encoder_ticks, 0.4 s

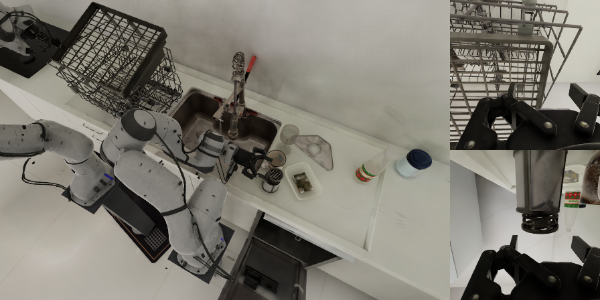R joints 91 54 -60 -148 -35 126 145, 363 -429 364, 3 -100 -7, 100 3 1, 89. L joints 3 -37 42 -136 6 130 41, 352 653 638, 49 2 -87, 0 100 2, 89. Camera -160 -481 1370, 45 24 -86, 47 -88 0
3081,2660,1363,365,1648,3476,3701,89,2086,1622,2531,500,2118,3522,2510,89

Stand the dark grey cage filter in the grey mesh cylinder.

3199,2573,1259,347,1652,3379,3637,88,2086,1622,2531,500,2118,3522,2510,89
